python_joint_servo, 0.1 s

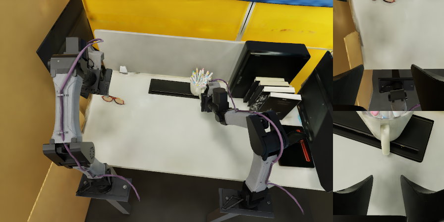R joints 22 112 60 19 4 3, 471 -129 59, 81 26 -53, 30 -95 0, 50. L joints 10 86 110 -86 5 11, 280 353 317, 47 0 -88, -3 -100 -1, 87. Camera -189 46 957, 54 3 -84, 10 -99 3
right.servo_j([0.383, 1.953, 1.050, 0.340, 0.064, 0.045])
right.gripper.move(0.050)
left.servo_j([0.175, 1.495, 1.922, -1.508, 0.082, 0.188])
left.gripper.move(0.087)

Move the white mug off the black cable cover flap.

right.servo_j([0.390, 1.956, 1.052, 0.365, 0.065, 0.040])
